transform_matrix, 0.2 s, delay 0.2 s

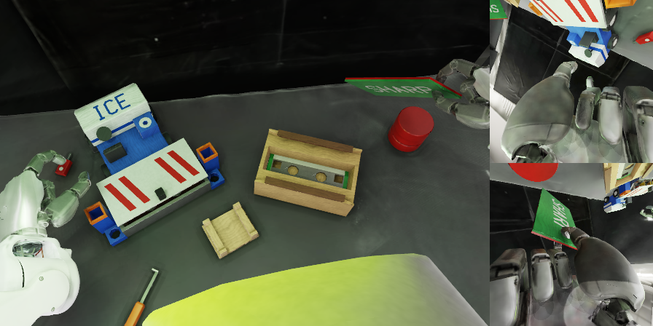R 551 -381 195, 60 44 -67, -80 41 -44, 7, tips -41 -86 194, -40 -99 193, -25 -78 96, -5 -80 91, 14 -87 81. L 502 297 166, 68 -39 -62, 61 77 19, 37, tips -49 72 197, -47 117 197, -26 76 99, -5 79 94, 13 84 83. Camera 167 43 784, 44 -7 -90, -16 -99 0
right matrix: -0.085 -0.797 0.598 0.551 -0.796 0.415 0.441 -0.381 -0.600 -0.438 -0.670 0.195; gripper: 0.007; thumb: -0.041 -0.086 0.194; index: -0.040 -0.099 0.193; middle: -0.025 -0.078 0.096; ring: -0.005 -0.080 0.091; little: 0.014 -0.087 0.081
left matrix: -0.407 0.611 0.679 0.502 0.511 0.768 -0.385 0.297 -0.757 0.190 -0.625 0.166; gripper: 0.037; thumb: -0.049 0.072 0.197; index: -0.047 0.117 0.197; middle: -0.026 0.076 0.099; ring: -0.005 0.079 0.094; little: 0.013 0.084 0.083

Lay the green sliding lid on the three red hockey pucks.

right matrix: 0.084 -0.729 0.680 0.537 -0.929 0.189 0.318 -0.387 -0.360 -0.658 -0.661 0.190; gripper: 0.000
left matrix: -0.407 0.610 0.680 0.502 0.510 0.769 -0.385 0.297 -0.758 0.190 -0.624 0.166; gripper: 0.039
